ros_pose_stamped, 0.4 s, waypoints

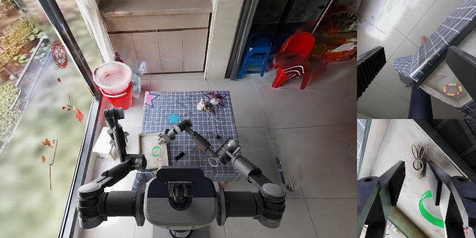R 538 154 34, 19 43 -88, -62 -64 -45, 29. L 446 413 159, -9 -1 -100, 66 -75 -5, 74. Camera -157 -2 1401, 55 1 -84, 0 -100 -1
right_pose: {position: {x: 0.5375, y: 0.1538, z: 0.0337}, orientation: {x: -0.906, y: 0.347, z: -0.013, w: 0.242}}
right_gripper: {position: 0.0288}
left_pose: {position: {x: 0.4461, y: 0.4125, z: 0.1586}, orientation: {x: -0.935, y: -0.352, z: 0.043, w: 0.009}}
left_gripper: {position: 0.0740}

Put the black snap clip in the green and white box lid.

right_pose: {position: {x: 0.5367, y: 0.1533, z: 0.0489}, orientation: {x: -0.906, y: 0.347, z: -0.013, w: 0.240}}
right_gripper: {position: 0.0324}
left_pose: {position: {x: 0.4461, y: 0.4125, z: 0.1586}, orientation: {x: -0.935, y: -0.351, z: 0.042, w: 0.009}}
left_gripper: {position: 0.0734}
